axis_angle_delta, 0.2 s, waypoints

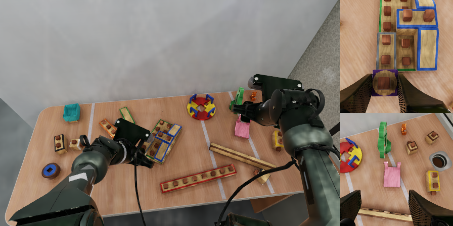R 273 -251 198, 50 -18 -85, -34 -94 0, 59. L 260 110 63, 41 -27 -87, -55 -84 1, 30. Camera -31 33 657, 59 -6 -80, -10 -100 0

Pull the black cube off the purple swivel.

right gripper: 5.9
left position: -0.1 0.1 -0.1; rotation: -0.06 0.59 0.81 0.1; gripper: 0.0
